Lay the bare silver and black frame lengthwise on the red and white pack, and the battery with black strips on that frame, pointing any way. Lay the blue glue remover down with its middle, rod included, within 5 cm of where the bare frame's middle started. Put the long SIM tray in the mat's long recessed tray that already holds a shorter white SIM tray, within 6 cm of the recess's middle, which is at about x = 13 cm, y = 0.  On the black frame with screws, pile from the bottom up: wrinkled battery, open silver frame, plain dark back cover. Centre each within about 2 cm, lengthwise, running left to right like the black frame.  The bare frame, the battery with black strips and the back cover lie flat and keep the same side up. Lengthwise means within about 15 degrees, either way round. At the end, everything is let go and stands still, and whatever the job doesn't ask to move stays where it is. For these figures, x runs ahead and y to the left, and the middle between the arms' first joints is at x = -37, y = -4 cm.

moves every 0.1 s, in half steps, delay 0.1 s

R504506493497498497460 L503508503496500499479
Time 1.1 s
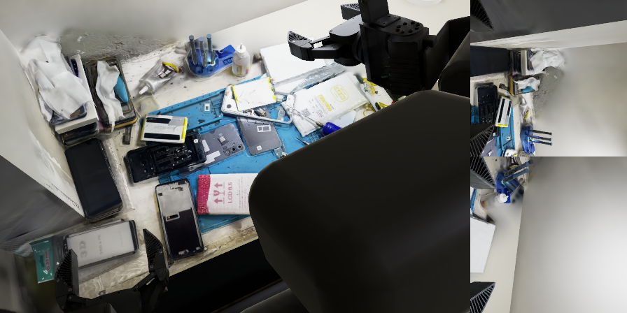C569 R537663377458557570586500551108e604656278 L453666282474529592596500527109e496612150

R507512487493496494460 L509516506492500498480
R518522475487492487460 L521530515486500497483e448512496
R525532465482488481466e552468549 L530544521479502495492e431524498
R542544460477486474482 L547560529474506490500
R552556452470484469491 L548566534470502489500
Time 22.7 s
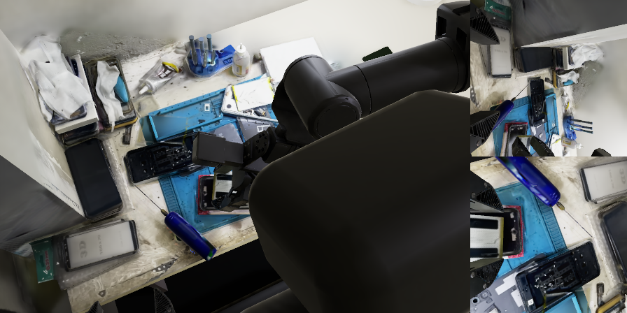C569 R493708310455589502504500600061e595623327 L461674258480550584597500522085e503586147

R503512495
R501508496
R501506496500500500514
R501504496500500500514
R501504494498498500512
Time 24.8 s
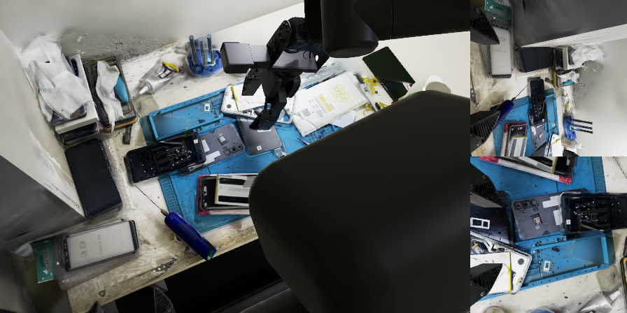C569 R510703353466594493480500598073e601604334 L461674258480550584597500522085e503586147

R521514558501492494500
R517512541501496496500
R505506515
R503502507
hold
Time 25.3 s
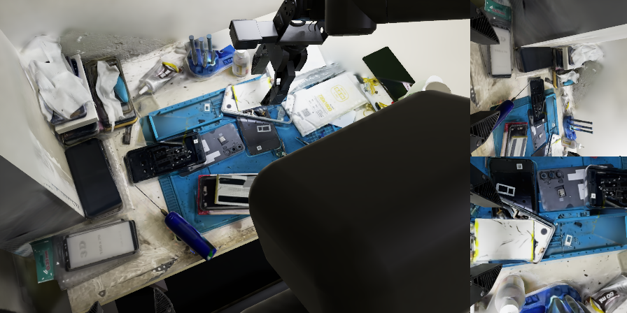C569 R515706365470595492475500597073e599603335 L461674258480550584597500522085e503586147

hold
R494522501
R491544502500502500500
R497544495
R501532494
R500514500
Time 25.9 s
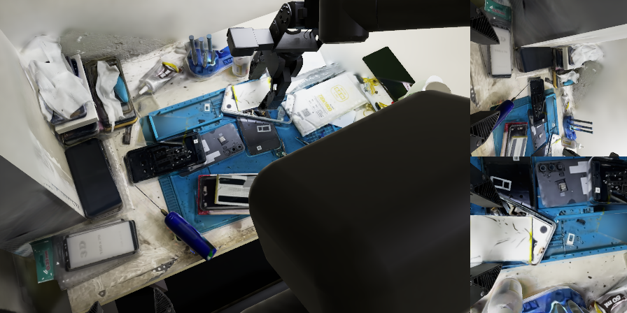C569 R513711365470595492476500597073e597606334 L461674258480550584597500522085e503586147

R500508500
R500504498500500500470
R500502498500500500470
R500502498500500500476
R500502498500500500482
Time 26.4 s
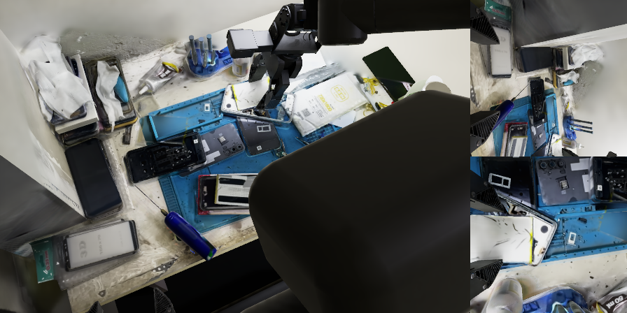C569 R513713366470595492476500597062e596607334 L461674258480550584597500522085e503586147

R500502498500500500482
R502502499500500500482
R502488499
R502474499
R499450504
R498432508
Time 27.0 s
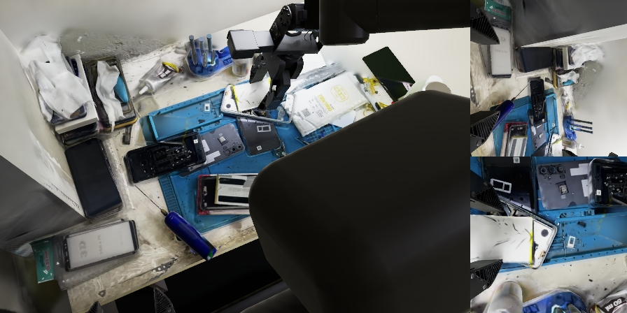C569 R514712364470595492476501597062e597606334 L461674258480550584597500522085e503586147

R496450509
R496478507
R500494502
R500496502
R501496504
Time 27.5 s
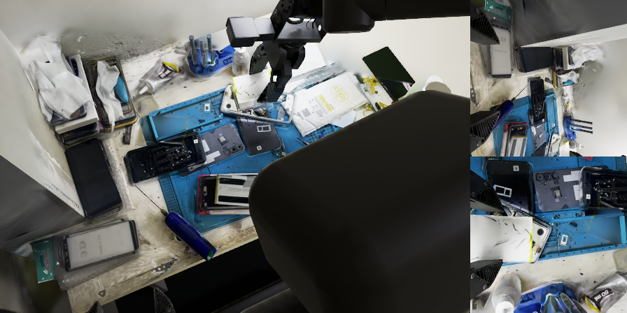C569 R513703365470595492476500597062e598602335 L461674258480550584597500522085e503586147

R501496504
R500496502
R500498502
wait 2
R484496490
R469492476
R436492450
R414494435
R395500414
R388506406
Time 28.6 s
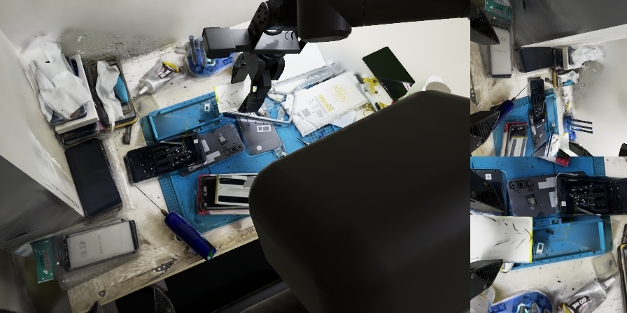C569 R501702356470595493477500597062e590604335 L461674258480550584597500522085e503586147

R383514401
R385518404500496500490
R396526410e401554465
R402530416e409554457
R428536436
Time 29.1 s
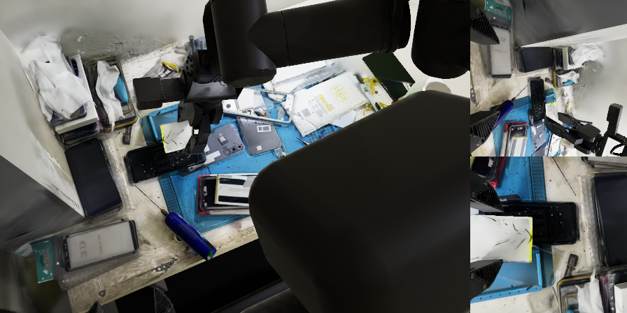C569 R474706335470595494475499597062e567612331 L461674258480550584597500522085e503586147

R449536453
R478530481
R493522488
R501514496
R499510494
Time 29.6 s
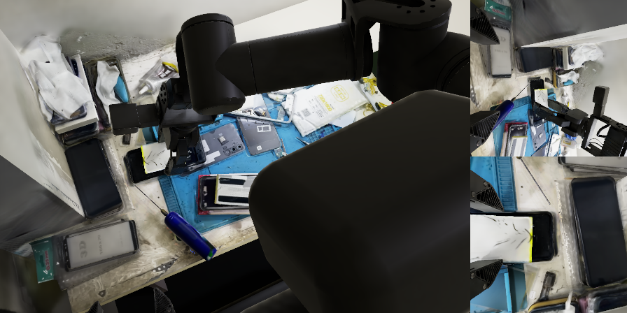C569 R466712328470595493476500597062e558618326 L461674258480550584597500522085e503586147

R499506494500498500514
R499506494500498500514
R499504496498498500512
R501504496498498500506
hold
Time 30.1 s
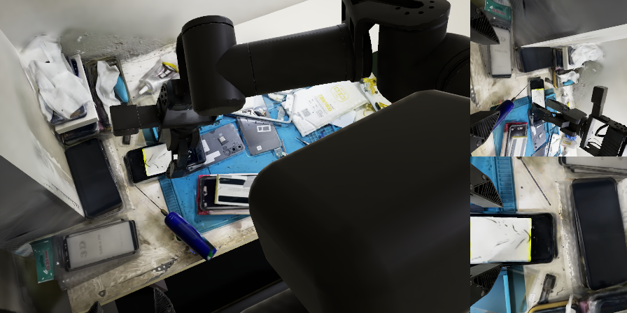C569 R466712328470595492475500597074e558618326 L461674258480550584597500522085e503586147

R501502496
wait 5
R498488500
R498476500
R516462518501508502500
R537454537501516502500
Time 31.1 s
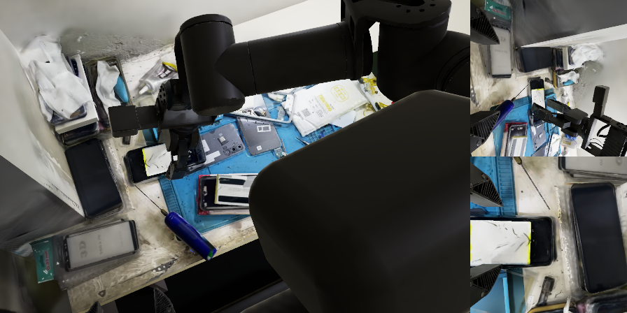C569 R466711327471595491474501597075e558618326 L461674258480550584597500522085e503586147

R568464561500522502516
R580472570499524504516
R598488582499528504512
R600496583499530504505
R599506578499530504500
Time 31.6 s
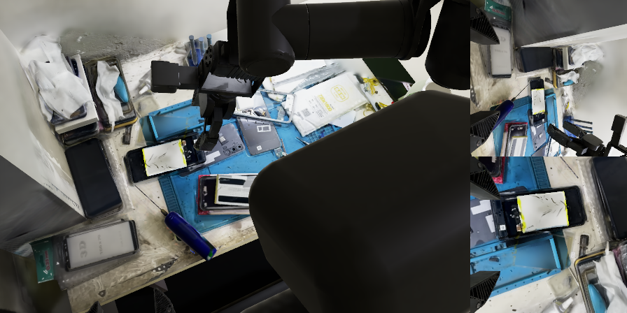C569 R485703343467594499494499600090e578617331 L461674258480550584597500522085e503586147

R594510575499528504500
R580514564500522502500
R566514554500518502500
R541512534500514502500
R531512524500510500500
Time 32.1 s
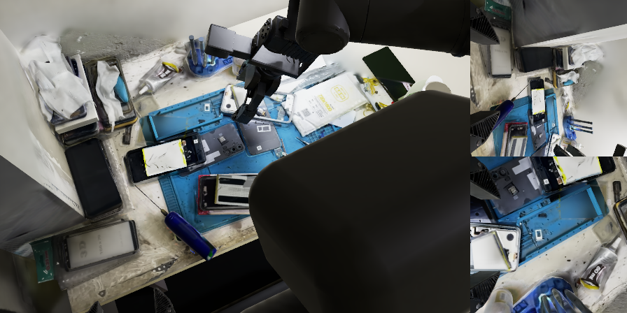C569 R504706359465593505514500599090e595617330 L461674258480550584597500522085e503586147

R514506509
R507500506
R501498504
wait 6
R500522500
R498544501500502500500
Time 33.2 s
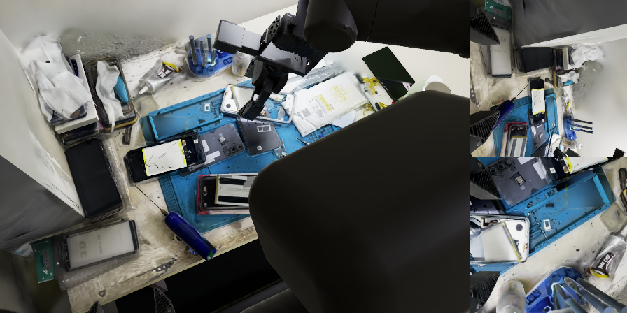C569 R506707362465593507517499599090e597618330 L461674258480550584597500522085e503586147

R500546492
R499532487
R499516494
R499510494
R499506494498500500464
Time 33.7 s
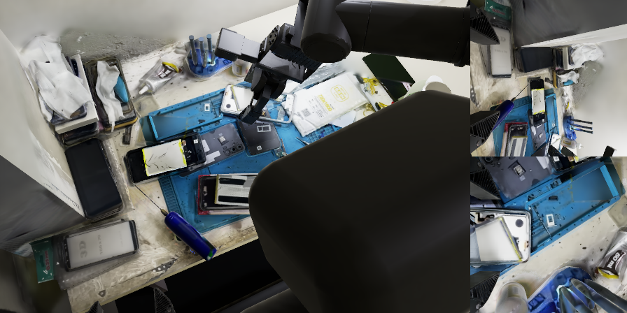C569 R506714362465593507518499598090e596620329 L461674258480550584597500522085e503586147

R497504495500500500464
R497502495500498500470
R497502493500498500482
R499502496500500500482
R500502498500500500482
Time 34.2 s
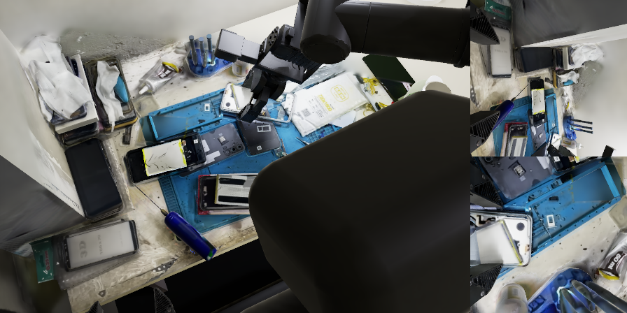C569 R506714362465593507518499598073e596621328 L461674258480550584597500522085e503586147

R500488498
R500474498
R501450504
R501432513
R499452512
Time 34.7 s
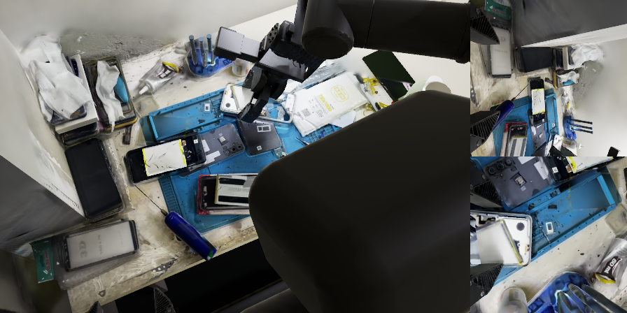C569 R506709360465594505518501598073e597619329 L461674258480550584597500522085e503586147

R499480512
R503498507
R503498505
R503498505
R503498505
R503498505
R503498505
hold
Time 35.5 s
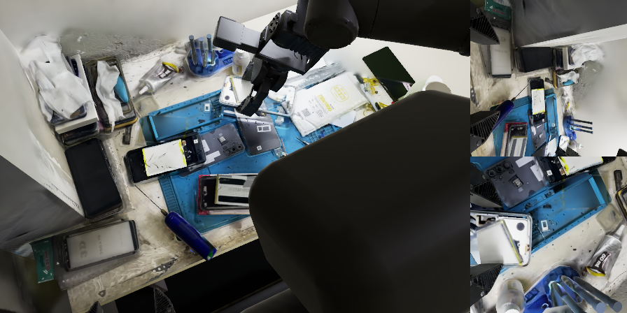C569 R506705361465593507518500598073e597617330 L461674258480550584597500522085e503586147

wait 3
R484496488500496500490
R469494476500492500490
R435492454500484502490
R416494437500478500490
R395500420498474500490
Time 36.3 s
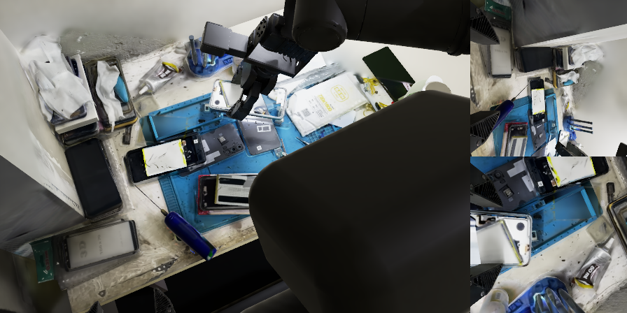C569 R501703358464593505513499599073e594617330 L461674258480550584597500522085e503586147

R386504414498472500490
R383510409500470500490
R383514411500470500490
R394524418500472500490
R404528427500474500490
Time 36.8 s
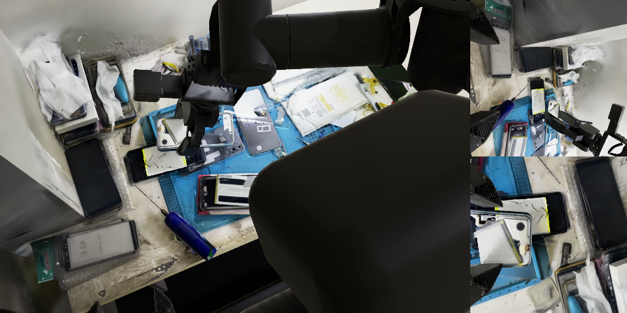C569 R473705338464593496489500599073e570618329 L461674258480550584597500522085e503586147

R433534445500482498490
R452532460500486498490
R480528481500492500490
R494522492
R501514496
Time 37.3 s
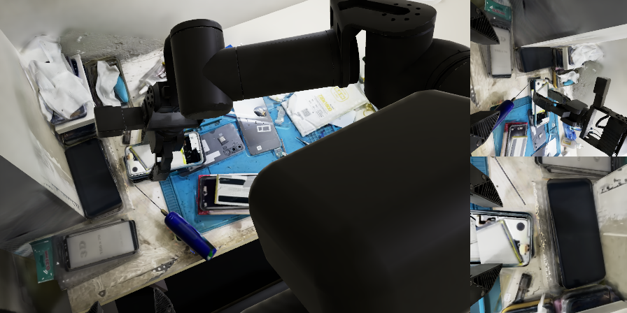C569 R457711326465593491475500597073e554619323 L461674258480550584597500522085e503586147

R503510495
R499504494500500500514
R499504494500500500514
R499504494500498500512
R497502493500498500506
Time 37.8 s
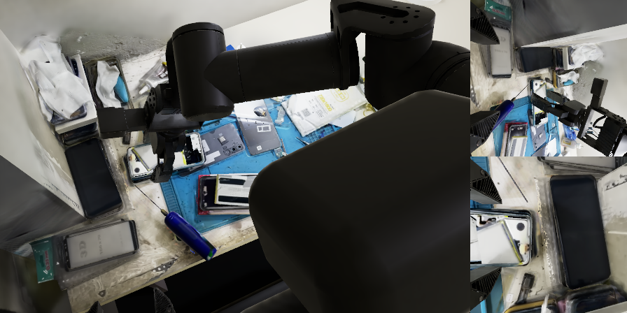C569 R458713326465593491475500597082e554620323 L461674258480550584597500522085e503586147

R499502496
hold
hold
hold
R500488500
R500476500
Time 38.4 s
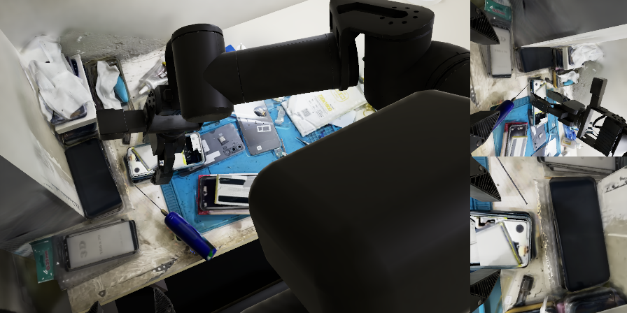C569 R458713325465593491474500597085e554620323 L461674258480550584597500522085e503586147

R518464510497522495500
R538462521494542490500
R549470519490548491460
R553478518490550491460
R559488520490550490460
